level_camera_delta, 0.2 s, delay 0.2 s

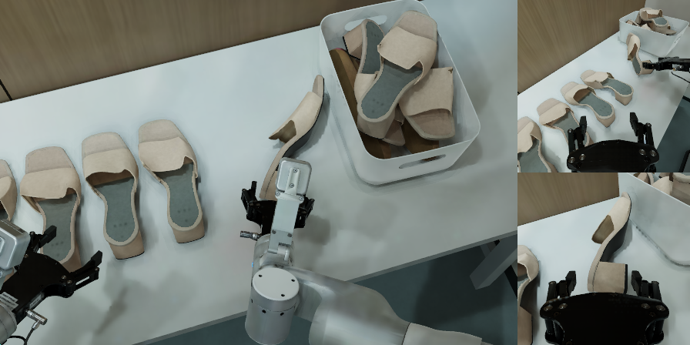R 30 968 445, 6 51 86, 99 9 -12, 71. L -256 869 318, 42 46 78, 88 0 -48, 70. Camera 1055, 0 89 45, 100 0 0

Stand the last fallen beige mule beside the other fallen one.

R502535511500501500501 L500500500500500500501
